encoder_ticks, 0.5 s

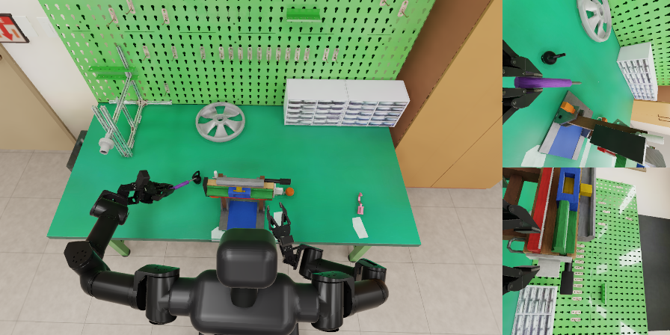R joints -23 -50 82 -107 -17 -31 -59, 422 -102 227, 92 29 25, 27 -96 8, 47. L joints -27 70 -43 -77 50 2 -52, 514 373 184, 47 -72 -50, -84 -55 -1, 16. Camera -151 -29 1428, 54 2 -84, 4 -100 0
1783,1477,2981,830,1854,1695,1380,47,1741,2845,1555,1168,2622,2065,1458,16

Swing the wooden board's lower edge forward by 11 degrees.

1863,1722,2919,1061,1946,1698,1201,46,1595,2728,1526,1286,2508,2036,1225,0
